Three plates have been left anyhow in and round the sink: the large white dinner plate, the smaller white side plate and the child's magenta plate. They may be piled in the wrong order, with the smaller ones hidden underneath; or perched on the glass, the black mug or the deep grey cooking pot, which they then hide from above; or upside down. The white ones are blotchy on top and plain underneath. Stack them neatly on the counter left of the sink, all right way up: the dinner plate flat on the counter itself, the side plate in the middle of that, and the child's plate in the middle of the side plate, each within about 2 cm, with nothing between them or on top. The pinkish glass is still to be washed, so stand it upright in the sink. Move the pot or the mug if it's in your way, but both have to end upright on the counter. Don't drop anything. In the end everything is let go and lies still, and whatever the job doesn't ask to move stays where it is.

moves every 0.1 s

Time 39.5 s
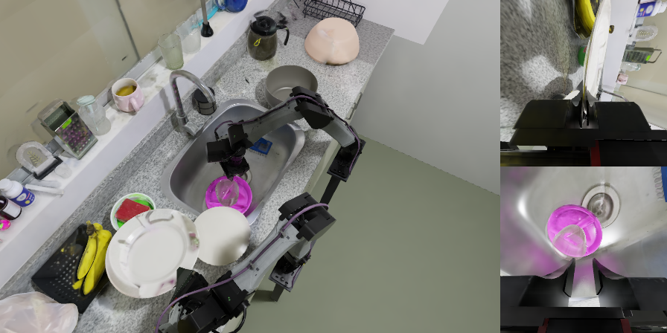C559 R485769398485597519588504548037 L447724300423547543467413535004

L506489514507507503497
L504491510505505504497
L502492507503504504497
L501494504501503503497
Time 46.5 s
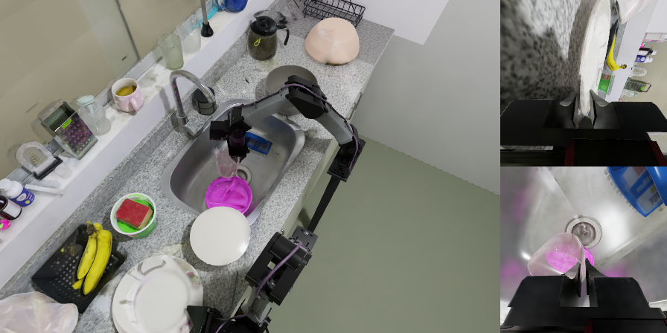C559 R486777423494598518599503515006 L452759277409539517463408515021

R485489538499525503495 L501505501
R492501537501525501495 L500503500
R497508537503525500495 L500503500
R496502527503519501495 L500502500
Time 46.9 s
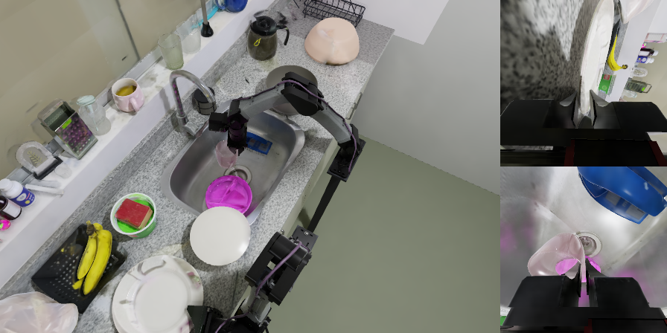C559 R487782434500598519600501493006 L452759277410540517462408514021

R495501525505517502495
R494501523505515503495
R495503523506515503495
R495502521505513503495
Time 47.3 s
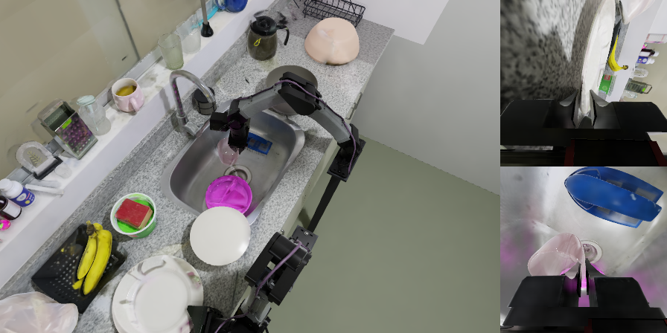C559 R488785438504598521598500481006 L452760277410540516462409514021

R493503517505510504495
R492504514504507504495
R492506511504505504495
R493505511504505503495
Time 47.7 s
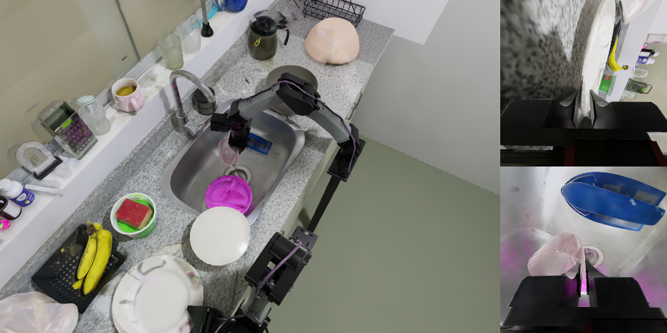C559 R488788439505597522597500477006 L452760277410540516462409514021

R493503511504504504495
R492502510503504504495
R491502510503504504495
R491502510503504504495
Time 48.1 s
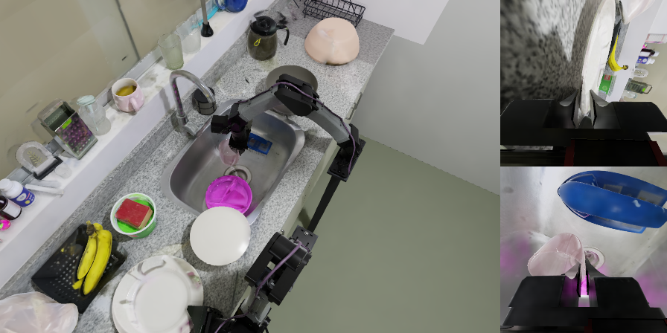C559 R489791440505597523597500476006 L452760277410540516462409514021

R492500510503503504495
R492497510503503504495
R492497510503503504495
R492497510503503504495
R492497510503503504495
R493497509503503503495
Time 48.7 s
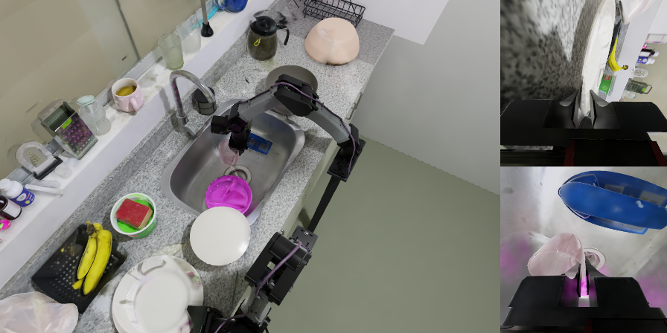C559 R488791440505597523597501476006 L452760277410540516462409514021

R494497509502503503495
R495497507502503502495
R497497504
R498497501
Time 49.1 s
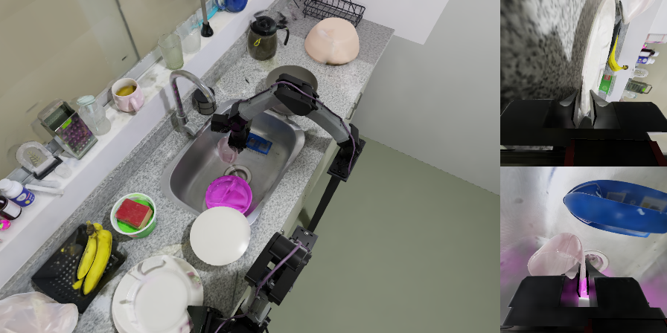C559 R487791442503597525596504473006 L452760277410540516462409514021

R498497499
R498497499
R498497498
R498497499
R498498499
R498497499
R498497499
R498498499
R499498500
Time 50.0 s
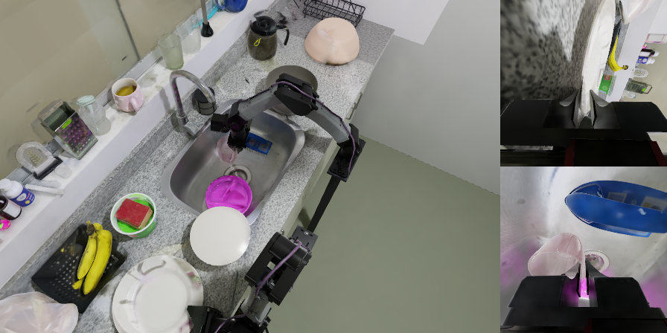C559 R487791443503597525596504473006 L452760277410540516462409514021

hold
hold
hold
hold
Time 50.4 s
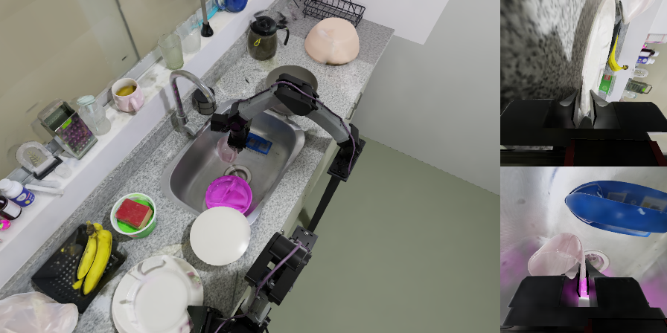C559 R487790443503597525596504473006 L452760277410540516462409514021

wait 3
R500502500 L506499498
R499505500 L513498496
R500506500 L518497495
R500505500 L522494495
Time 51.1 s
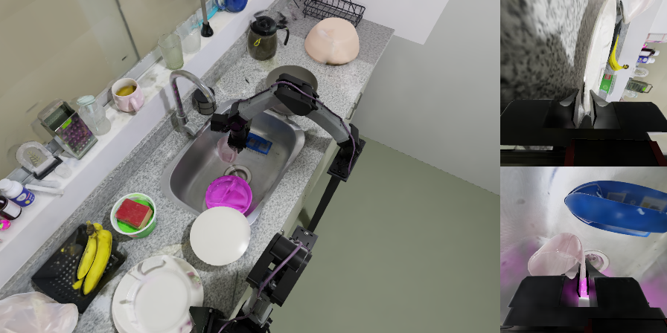C559 R487790442503597525596504473006 L454760276410540516462409514021

R499505500500499500525 L524493495
R499505499500499500525 L524491496
R500506499500499500520 L523486499
R503507499 L522480500
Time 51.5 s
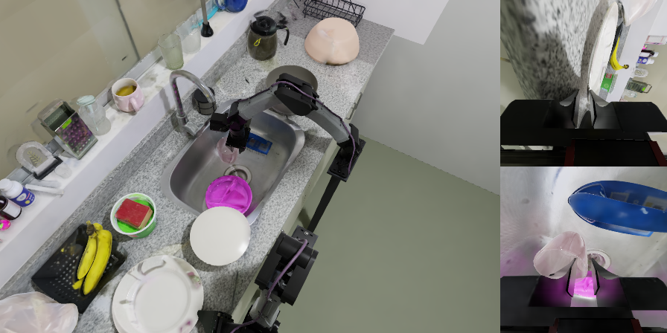C559 R486790443502597525596505473030 L461760274411542515460410514021

R504508500 L519470501
R505508499 L516463501500502503500
R505497499 L511463506495504501500
R507486498 L508466511490505499500
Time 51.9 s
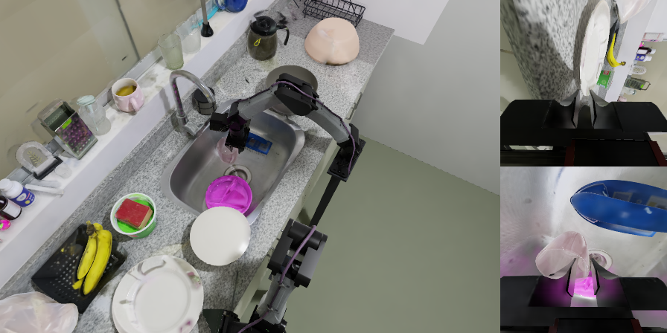C559 R485790443501597526596506473030 L465752274411543515460410517021

R507471498 L507469518484507497500
R507457497 L507473521481507494500
R504455498 L506482518485505494500
R503444503 L507488517486504493500
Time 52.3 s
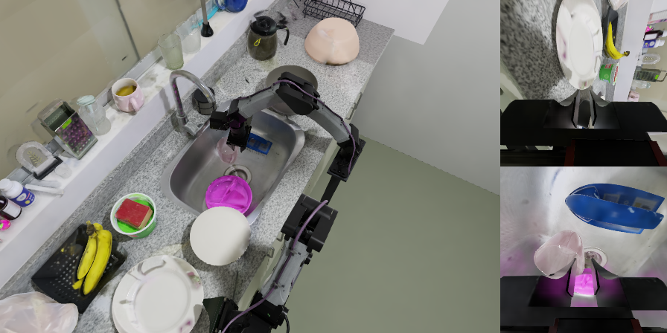C559 R487786442504597525596503473030 L465743280413547513460416536021

R508439507 L508492516487504492500
R513439508 L507490518486505492500
R519441513 L507488519484505492500
R525445518 L507488518484505492500
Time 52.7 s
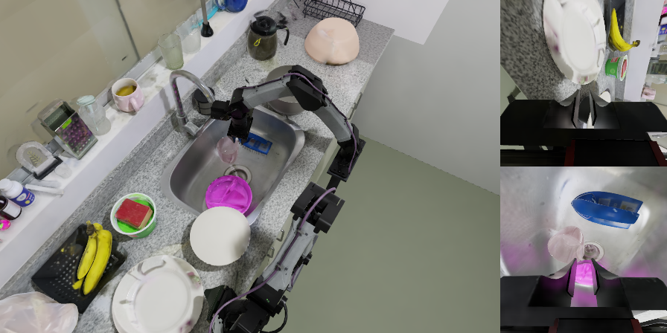C559 R489772444502597526596505473030 L466740287417554512458424550021

R530448521 L507488518484505492500
R535451520 L508488517483505492500
R538454517499499497500 L508487516483505492500
R538456516499499497500 L507486514482506493500
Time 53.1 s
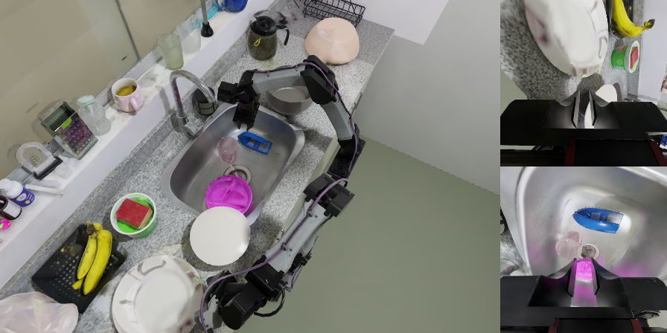C559 R495759452501596526596507472030 L467738295422561510458436564021

R538456515499498497500 L507485513482506494500
R538455515498498497500 L507485513482506494500
R538456514498498497500 L507485513482506494500
R530466507498498497500 L508482515480507494500
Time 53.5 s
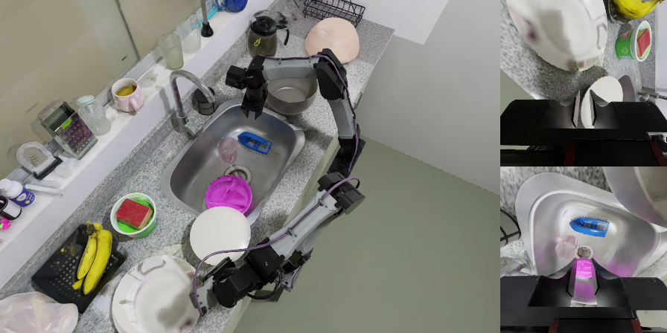C559 R503749458502596526596505471030 L468735303427567508462449578021

R520475501498498498500 L509481518478509494500
R512482496498497499500 L511480520476510494505
R508484496 L512481519475510494505
R506484497 L513482517475510494505
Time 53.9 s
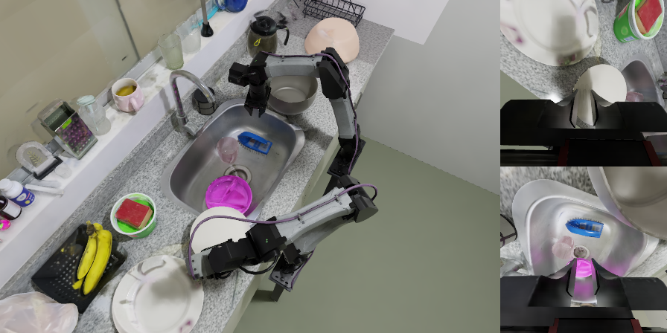C559 R506748458505597525596502473030 L470732314432573506475469592025

R505484497 L514483515475510495500
R504484498 L514483513474509496500
R502487498 L515482512474509497500
R500493499 L515482510474509499505
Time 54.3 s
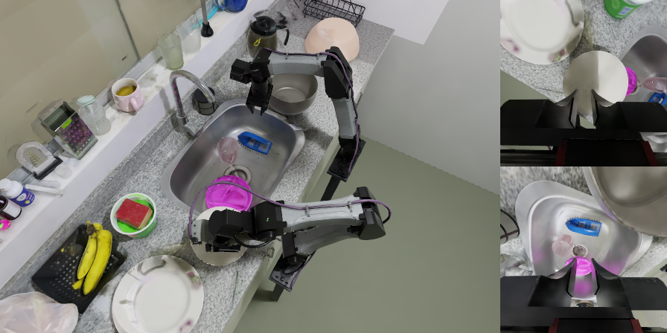C559 R507744458503597526596504474030 L474730325437577503493491599027

L514482508474508500505
R499502499 L514483507474508501506
R499502500 L514483506474508503500
R499502500 L513484504474507504500
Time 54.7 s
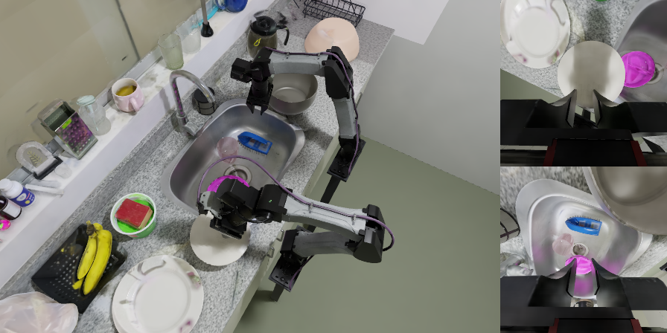C559 R507743458503597525596504474030 L479728335438578497514514598033

R499502501 L513485503474507505500
R499502501 L511486503475506507505
R499502501 L510486503476506509505
R499502500 L510489503477505510505
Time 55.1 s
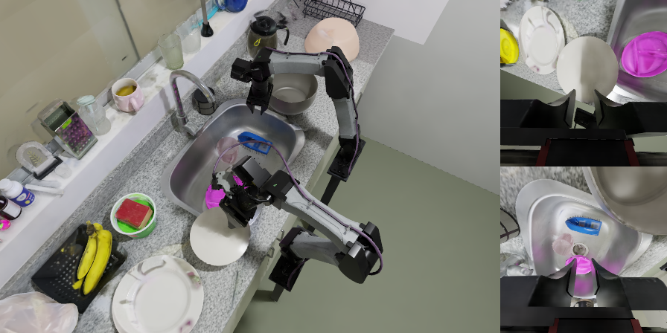C559 R507743458503597525596504474030 L485728342434575492531537588038

R499502500 L510489503478506512500
R499502500 L510490503479506513500
R499502500 L510492503479507515500
L510495503480507516500
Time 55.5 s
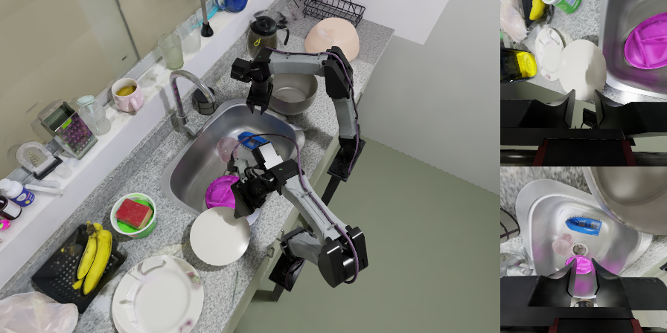C559 R507743458503597525596504474030 L490728350427567491542555572039

L510497503481508517500
L510500501481509518500
L510501501482510519500
L509502501483511520500
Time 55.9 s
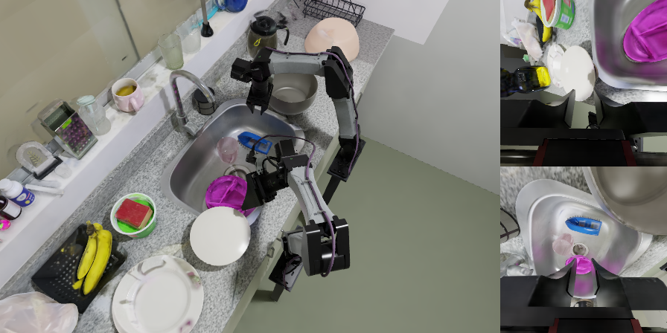C559 R507743458503597525596504474030 L497733356418557494546571553039

L508503502484511521500
L507504501485512522500
L507504500486513522500
L505505498486513523500
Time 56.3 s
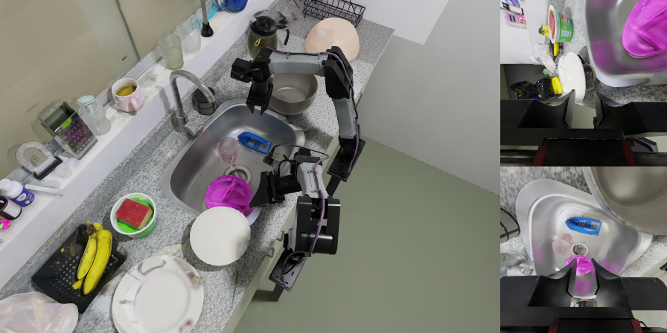C559 R507743458503597525596504474030 L503739359411545501543584533039

L502505496487513523500
L498499495491509519500
L495497493492509518500
L495495494492509517500
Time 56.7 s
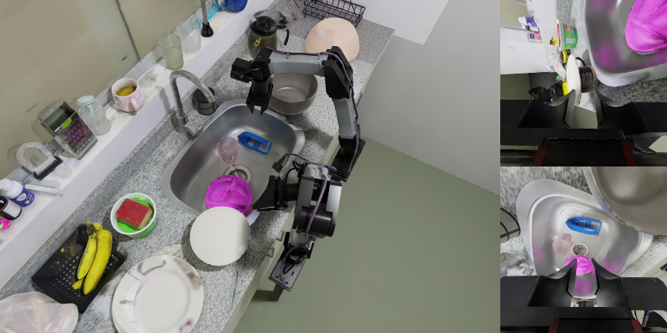C559 R507743458503597525596504474030 L505745358406534506534592518039

L495498493490510517500
L494497494491509515500
L493494495493508514500
L494494496494508513500
